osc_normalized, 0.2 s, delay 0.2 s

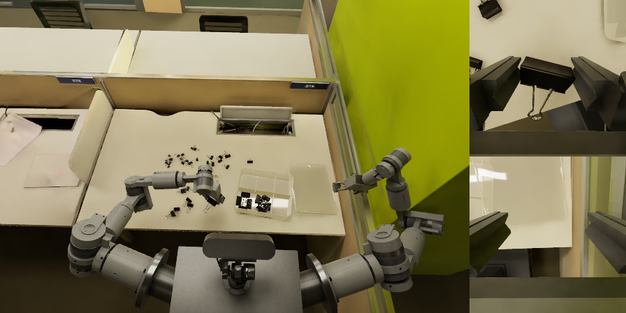R 402 -478 272, 24 3 -97, -4 -100 -4, 74. L 407 128 108, 7 -3 -100, -35 -94 0, 51. Camera -178 8 1437, 54 1 -84, 4 -100 1

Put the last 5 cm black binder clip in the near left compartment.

[0.000, 0.000, 0.000, 0.000, 0.000, 0.000, -1.00, -0.051, -0.317, -0.005, -0.032, -0.032, 0.111, 0.00]
